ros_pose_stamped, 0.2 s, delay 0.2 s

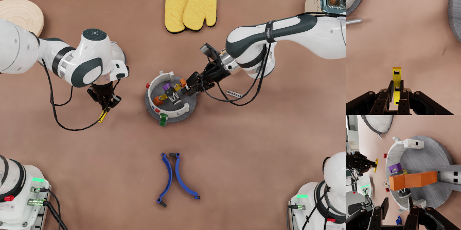R 362 -49 107, -35 73 -59, 22 -54 -81, 42. L 299 260 62, -24 7 -97, -35 -94 2, 16. Camera -143 -27 1090, 38 3 -92, 6 -100 0
right_pose: {position: {x: 0.3622, y: -0.0494, z: 0.1069}, orientation: {x: -0.872, y: -0.183, z: 0.109, w: 0.441}}
right_gripper: {position: 0.0424}
left_pose: {position: {x: 0.2992, y: 0.2600, z: 0.0623}, orientation: {x: -0.976, y: 0.178, z: 0.125, w: 0.014}}
left_gripper: {position: 0.0157}

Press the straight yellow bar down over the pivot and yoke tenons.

right_pose: {position: {x: 0.3623, y: -0.0494, z: 0.1069}, orientation: {x: -0.872, y: -0.182, z: 0.109, w: 0.441}}
right_gripper: {position: 0.0427}
left_pose: {position: {x: 0.2971, y: 0.2642, z: 0.0760}, orientation: {x: -0.976, y: 0.177, z: 0.125, w: 0.025}}
left_gripper: {position: 0.0000}
